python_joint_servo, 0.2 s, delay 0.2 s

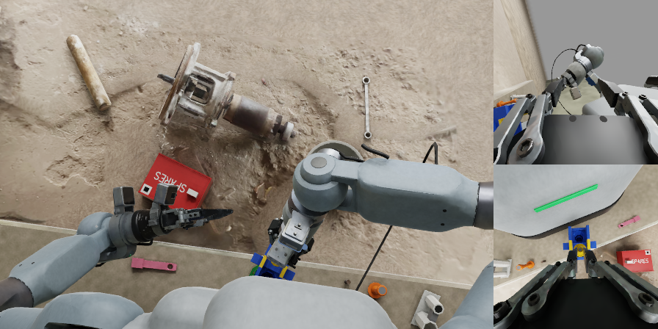R joints 4 57 -75 112 -2 -7 -68, 165 -15 336, -41 15 -90, 35 94 -1, 12. L joints 72 -40 16 -78 -90 23 86, 233 112 448, 23 -88 41, -17 38 91, 65. Camera 100 44 1551, 21 3 -98, 14 -99 0
right.servo_j([0.062, 1.000, -1.313, 1.947, -0.032, -0.120, -1.188])
right.gripper.move(0.012)
left.servo_j([1.250, -0.699, 0.278, -1.353, -1.571, 0.393, 1.501])
left.gripper.move(0.065)

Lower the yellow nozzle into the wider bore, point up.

right.servo_j([0.004, 1.043, -1.356, 1.990, -0.090, -0.202, -1.140])
right.gripper.move(0.000)
left.gripper.move(0.066)
